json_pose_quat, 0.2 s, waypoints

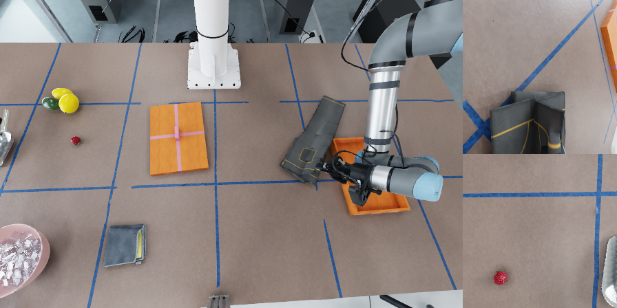R 438 -711 219, -5 12 -99, -2 -99 -12, 88. L 573 389 85, -47 -60 -65, -40 -51 76, 12. Camera 848 4 825, -42 6 -91, 5 100 4
{"right": {"position": [0.438, -0.711, 0.219], "rotation": [0.060, -0.998, 0.009, 0.025], "gripper": 0.088}, "left": {"position": [0.573, 0.389, 0.085], "rotation": [0.397, 0.859, -0.293, -0.136], "gripper": 0.012}}

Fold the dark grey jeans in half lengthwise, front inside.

{"left": {"position": [0.575, 0.391, 0.089], "rotation": [0.392, 0.861, -0.294, -0.134], "gripper": 0.032}}
